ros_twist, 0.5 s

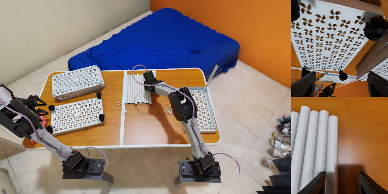R 550 -51 32, 68 4 -74, 6 -100 0, 38. L 277 555 150, 25 -43 -87, 87 49 1, 61. Camera -137 -37 947, 53 2 -85, 2 -100 -1

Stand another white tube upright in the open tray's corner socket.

right_twist: {linear: {x: 0.004, y: -0.013, z: -0.008}, angular: {x: 0.00, y: -0.02, z: 0.00}}
right_gripper: {position: 0.038}
left_twist: {linear: {x: 0.000, y: 0.000, z: 0.000}, angular: {x: 0.00, y: 0.00, z: 0.00}}
left_gripper: {position: 0.061}
